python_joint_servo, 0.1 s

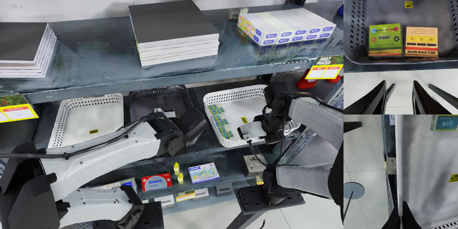R joints -10 61 35 -51 3 -104, 191 -272 64, 23 -10 -97, 97 7 22, 3. L joints -61 61 44 -56 -30 -56, 175 89 125, 56 2 -83, 0 -100 -2, 33. Camera -176 124 662, 66 -10 -74, -16 -99 0
right.servo_j([-0.170, 1.059, 0.615, -0.886, 0.057, -1.808])
right.gripper.move(0.003)
left.servo_j([-1.062, 1.063, 0.764, -0.969, -0.522, -0.970])
left.gripper.move(0.033)

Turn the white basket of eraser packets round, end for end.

right.servo_j([-0.209, 1.018, 0.583, -0.882, 0.100, -1.933])
right.gripper.move(0.000)
left.gripper.move(0.035)
